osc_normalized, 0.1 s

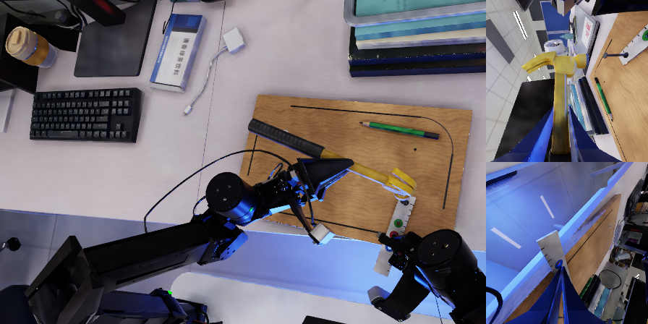R 197 -81 35, 34 63 -70, 32 62 72, 0. L 299 -15 158, 46 -88 -11, 2 13 -99, 23. Camera 156 -177 830, 18 44 -88, 14 -90 -42

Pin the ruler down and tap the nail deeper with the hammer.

[0.000, 0.000, 0.000, 0.000, 0.000, 0.000, 1.00, -0.001, 0.001, -0.016, -0.019, -0.001, -0.004, 1.00]
